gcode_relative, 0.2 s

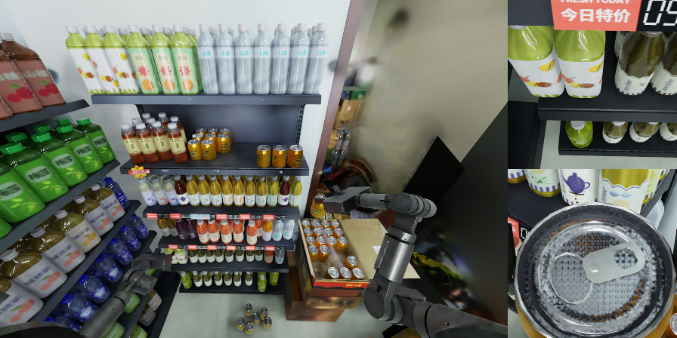R 612 -294 -78, 70 40 -59, 50 -87 0, 57. L 628 541 -545, 73 1 -68, 1 -100 0, 96. Base. Camera 55 0 450, 83 1 -56, 0 -100 -1

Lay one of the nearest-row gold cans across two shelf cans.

T1 G91 G1 X2.9 Y20.4 Z42.3 A-0.1 B0.0 C-2.4 S15.9
